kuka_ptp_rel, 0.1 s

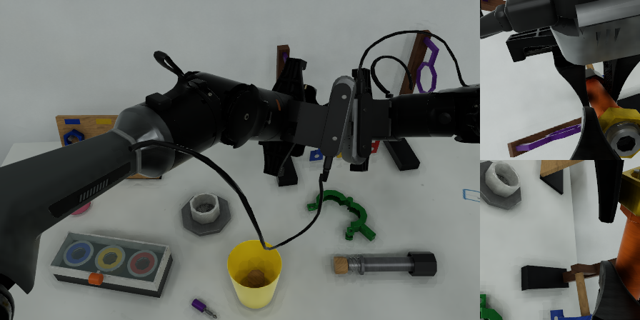R joints 10 119 -80 -93 -44 12, 487 -74 172, 50 77 -41, 67 -4 74, 22. L joints -37 112 -92 -7 23 84, 442 -50 212, 62 -49 -61, -59 22 -78, 38. Camera 10 33 579, 70 2 -71, -1 -100 -4

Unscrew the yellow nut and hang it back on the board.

R: PTP_REL {A1 -0.02, A2 -0.07, A3 0.24, A4 0.47, A5 -0.04, A6 -0.57}
R: GRIP(0.0)
L: PTP_REL {A1 0.03, A2 -0.39, A3 0.64, A4 -0.76, A5 -0.67, A6 -9.48}
L: GRIP(0.0)
